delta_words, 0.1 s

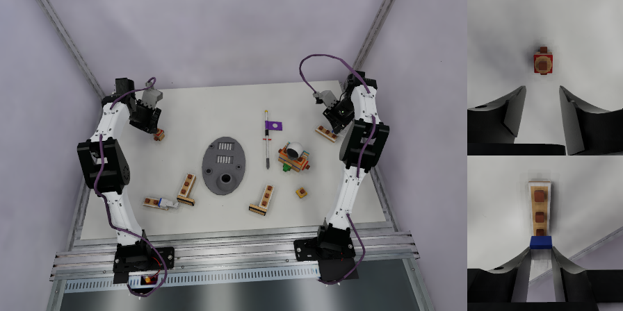R 412 905 655, -17 97 16, 66 -1 75, 30. L -339 875 642, 23 87 44, 87 1 -49, 49. Camera 974, -1 86 51, 100 1 0

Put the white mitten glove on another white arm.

R down 9 tipnear 2 cw 1 close 30 L tipaway 0 open 1
